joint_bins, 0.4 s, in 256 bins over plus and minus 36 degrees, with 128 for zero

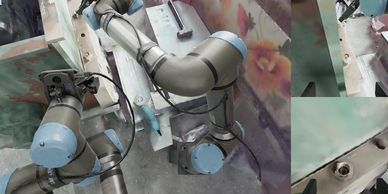R joints -49 -125 -61 -46 114 -28, 664 274 334, 16 69 -71, 97 -22 0, 88. L joints -68 -19 -133 -64 84 12, 264 210 413, 80 19 -57, 16 -98 -9, 88. Camera 13 -16 911, 34 -1 -94, 0 -100 2

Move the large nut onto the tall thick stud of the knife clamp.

129 120 133 131 131 125 182 128 128 128 128 128 128 255
